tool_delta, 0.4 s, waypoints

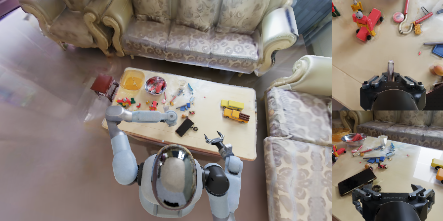R 349 1041 242, -21 56 80, 97 1 25, 103. L 3 1112 370, -7 96 25, 96 0 29, 17. Camera 1186, 0 92 38, 100 0 0

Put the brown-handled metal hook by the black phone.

L451481495501499497483
